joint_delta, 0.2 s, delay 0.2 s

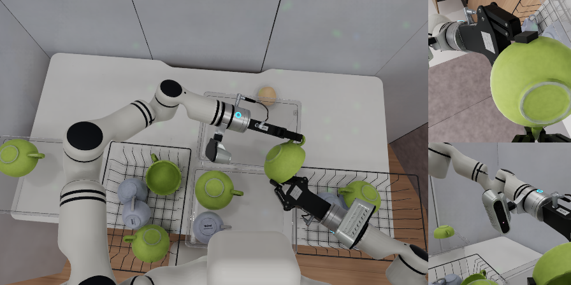R joints -10 68 45 115 -4 25 -141, 254 -75 266, 52 83 -22, 85 -53 -1, 7. L joints -71 -86 -24 -53 -1 -53 -138, 362 -119 288, -8 -95 -31, 40 26 -88, 11. Camera 104 59 1032, 29 3 -96, 9 -100 0

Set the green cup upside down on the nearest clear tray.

R502498500503501498504520 L500499501502498497497489
